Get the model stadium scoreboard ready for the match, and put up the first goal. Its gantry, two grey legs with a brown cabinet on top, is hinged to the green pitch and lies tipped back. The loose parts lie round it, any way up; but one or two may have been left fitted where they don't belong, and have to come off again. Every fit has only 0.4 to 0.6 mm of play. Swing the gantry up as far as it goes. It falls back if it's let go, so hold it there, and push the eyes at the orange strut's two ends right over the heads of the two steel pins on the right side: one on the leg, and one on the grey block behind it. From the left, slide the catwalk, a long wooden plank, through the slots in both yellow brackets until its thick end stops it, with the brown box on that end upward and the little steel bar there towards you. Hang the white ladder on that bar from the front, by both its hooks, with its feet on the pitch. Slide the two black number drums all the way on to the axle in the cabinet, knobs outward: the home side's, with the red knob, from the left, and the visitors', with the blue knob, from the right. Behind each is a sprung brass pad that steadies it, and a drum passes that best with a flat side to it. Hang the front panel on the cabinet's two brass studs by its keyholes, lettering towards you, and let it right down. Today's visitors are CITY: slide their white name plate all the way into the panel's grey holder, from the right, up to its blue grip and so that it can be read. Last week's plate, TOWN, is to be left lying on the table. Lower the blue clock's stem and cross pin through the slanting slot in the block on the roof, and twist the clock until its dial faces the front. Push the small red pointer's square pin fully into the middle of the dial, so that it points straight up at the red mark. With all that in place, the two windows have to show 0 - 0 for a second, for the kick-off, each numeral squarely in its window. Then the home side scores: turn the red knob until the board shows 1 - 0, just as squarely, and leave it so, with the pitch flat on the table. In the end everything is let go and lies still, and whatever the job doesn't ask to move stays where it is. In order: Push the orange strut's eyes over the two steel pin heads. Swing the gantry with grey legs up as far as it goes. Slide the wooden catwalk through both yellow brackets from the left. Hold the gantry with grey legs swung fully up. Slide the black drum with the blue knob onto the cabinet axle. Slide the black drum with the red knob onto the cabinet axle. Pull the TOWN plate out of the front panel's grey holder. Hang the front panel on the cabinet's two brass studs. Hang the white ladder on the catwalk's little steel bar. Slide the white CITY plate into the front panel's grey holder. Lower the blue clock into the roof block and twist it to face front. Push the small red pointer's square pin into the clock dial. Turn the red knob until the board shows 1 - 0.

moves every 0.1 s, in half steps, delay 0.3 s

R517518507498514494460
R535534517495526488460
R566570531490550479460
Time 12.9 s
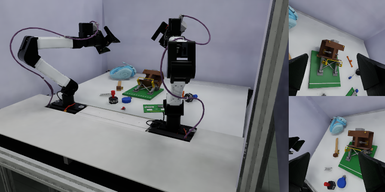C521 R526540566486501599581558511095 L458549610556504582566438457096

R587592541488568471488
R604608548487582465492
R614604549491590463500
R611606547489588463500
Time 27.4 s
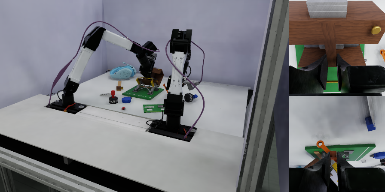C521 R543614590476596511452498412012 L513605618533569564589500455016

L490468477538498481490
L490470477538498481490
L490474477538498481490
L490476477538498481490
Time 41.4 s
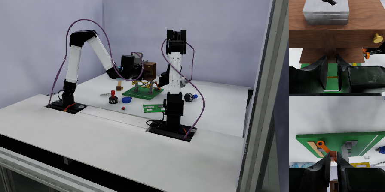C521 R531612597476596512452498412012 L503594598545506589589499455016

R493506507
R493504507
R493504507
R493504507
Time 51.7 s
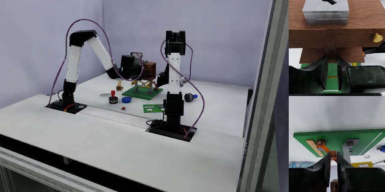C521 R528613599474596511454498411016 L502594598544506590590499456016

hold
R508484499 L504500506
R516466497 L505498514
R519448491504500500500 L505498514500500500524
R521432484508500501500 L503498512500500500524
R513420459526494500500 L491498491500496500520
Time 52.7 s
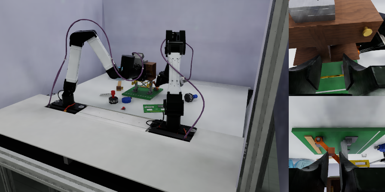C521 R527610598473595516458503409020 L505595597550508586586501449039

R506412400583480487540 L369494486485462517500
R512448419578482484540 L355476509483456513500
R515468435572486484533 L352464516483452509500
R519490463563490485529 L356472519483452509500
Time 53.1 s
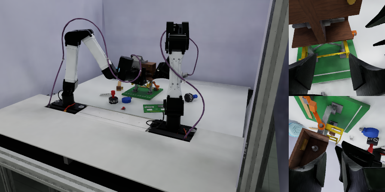C521 R520589579464581546470537412043 L500597587553515584584506446063

R524506482555496484516 L362476521483452511500
R524526502551498486500 L372470520481454507500
R521538514551500486500 L378464520480454504500
R522548528549502488500 L391462527474456500500
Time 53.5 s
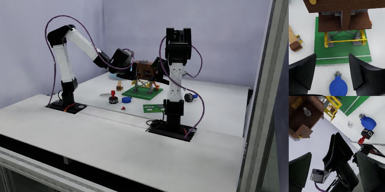C521 R515582567456560567482567428089 L485593585544529585588504453063

R523550540547504488500 L407462535470456496500
R526546546541506489500 L427480554468454493500
R529536544535510489500 L445498566467454491500
R533514535529514490500 L458532593470450496500
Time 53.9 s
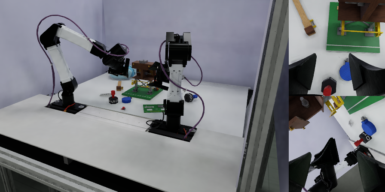C521 R513588565450545574488581443090 L473589585532544583593500464063

R534500525521516490500 L469560614472446500500
R537498517513518491500 L490578620482452505500
R537508511505520490500 L509578619490458503500
R537518509499520492500 L514558597502470498500
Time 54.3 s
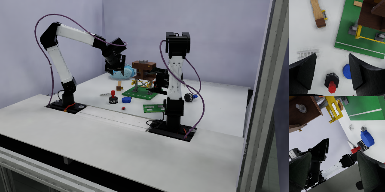C521 R512594570447534577490588454090 L466592594517562576598493483063

R538522507497520492500 L509542585510476497500
R536522507494520494500 L493528568516480499500
R531516509496518494500 L477524556518482503500
R527510510498516496500 L472514546517484507500
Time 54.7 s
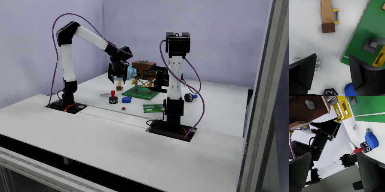C521 R512592570446530579491591459090 L465609606501575567600499500063

R517504507498510496500 L469506538517486507500
R510500503500506498500 L473496534517486507500
L473492532517486507500
L471492532517484507500
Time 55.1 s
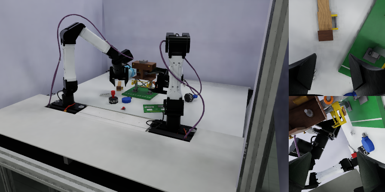C521 R515594571452533582490590458090 L466614610501575566600498502063

R498504498 L471492532517484507500
R496504498 L472492530517486507500
R496504498 L472492528515486509500
R496504498 L476490522515488507500
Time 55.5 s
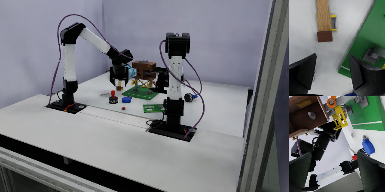C521 R516594571455533583490591459090 L466614610501575566600497502063

R498504498 L482490519513490507500
R498502498 L489490513510494505500
R498502498 L493492509506496502500
R498502500 L498496504
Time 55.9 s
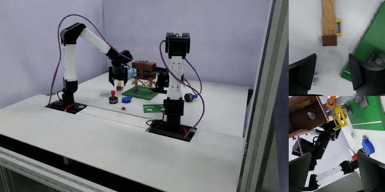C521 R516594571455533583490591459090 L464615612497573569600499505063

R498502500
R498502500
hold
hold
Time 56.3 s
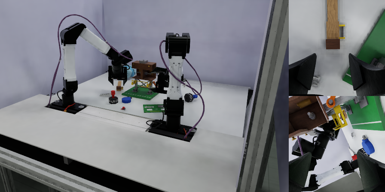C521 R516594571455533583490591459090 L462614614494570571600501507063

L501512508500500502500
L501524518500502504500
L500534524
L500538526500502504500
L502532520
L503528514500506502500
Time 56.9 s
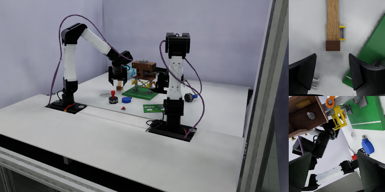C521 R516594571455533583490590459090 L462616615493570571600501508063

L497530508498506506500
L492534503495506508500
L486532497493504509500
L483532493491504511500
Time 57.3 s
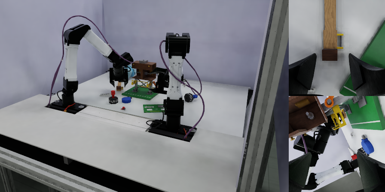C521 R516595571454533582490590458090 L464618619494568573600499509063

L479532486489504513500
L479532484489506515500
L479532482489506515500
L479532482489506515500
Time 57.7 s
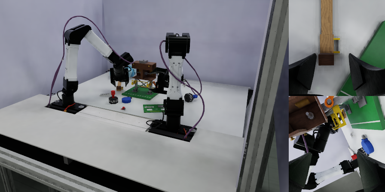C521 R516595571454533582490590458090 L465618621496567574599496509063

L481530482489506513500
L481530482489504513500
L481528482489504511500
L483526483491502511500
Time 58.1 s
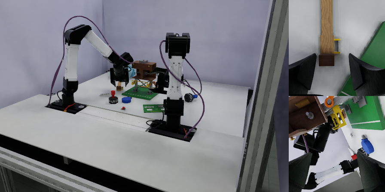C521 R516595571454533582490590458090 L465618622496566575600497509063

L487522481491502509500
L489516483493502507500
L491514483493502507500
L491514483493502507500
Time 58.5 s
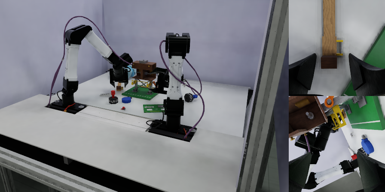C521 R516595571454533582490590458090 L464620622495567574600498509063

L491512483495502508500
L491512485495502508500
L491512485495502508500
L491512485495502508500
L491512485495502508500
L491512485495502508500
L491510487495502508500
L493510489496500506500
L497506492
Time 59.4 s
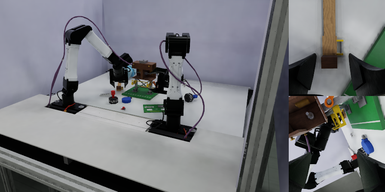C521 R516595571454533582490590458090 L463620622495568573600498509063

L498504494
L498504494
L498504494
L500504494
